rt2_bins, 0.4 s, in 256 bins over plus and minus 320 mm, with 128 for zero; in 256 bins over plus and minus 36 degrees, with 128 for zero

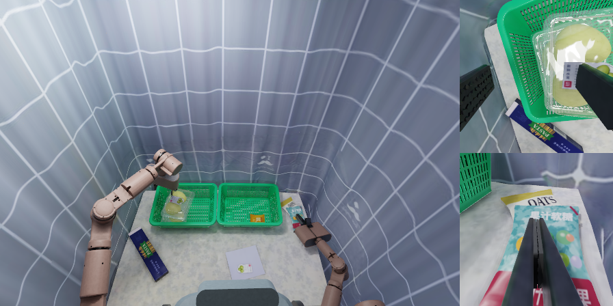R 576 -398 28, 90 26 -35, 25 -97 -7, 0. L 641 310 209, 19 14 -97, -26 -95 -19, 82. Camera -84 30 1229, 69 -4 -72, -3 -100 3

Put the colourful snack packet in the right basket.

0 123 124 127 131 122 124 255 128 128 128 128 128 128 0
